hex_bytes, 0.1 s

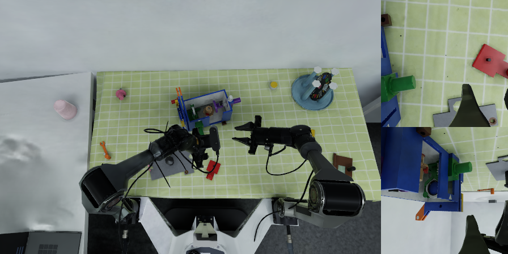R 127 851 266, -83 51 23, -24 3 -97, 33. L 5 877 208, 34 94 1, 10 -2 -99, 37. Camera 999, -5 94 33, 100 6 0

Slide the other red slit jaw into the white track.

800800800800800800ABA7E589B8547EA7D5821A0A
